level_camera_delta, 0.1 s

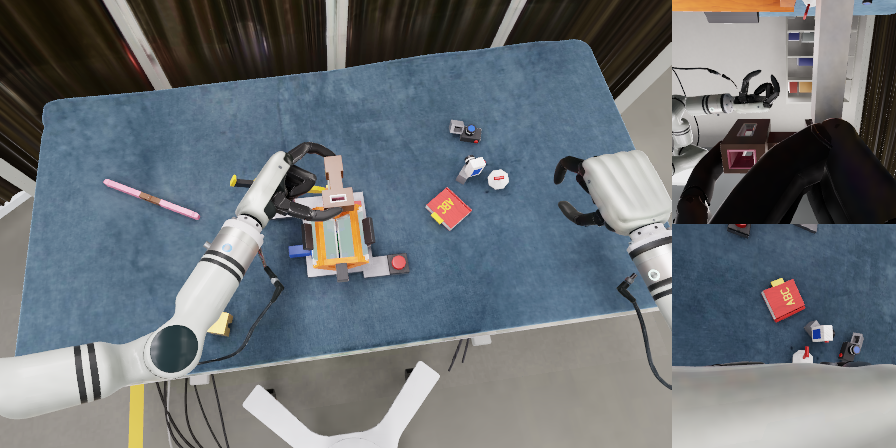R 336 583 274, -49 83 25, -22 -40 89, 26, tips -18 97 108, -35 119 134, -30 86 77, -42 86 60, -61 81 54. L -6 566 279, 99 0 11, -11 -1 99, 81, tips 15 78 130, 33 146 144, 31 83 84, 45 84 67, 61 81 58. Camera 760, 0 93 36, 100 0 0

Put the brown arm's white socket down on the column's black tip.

R500500500500500500507t500500500i500500500r500500500 L500500500500500500460t500500500i500499500
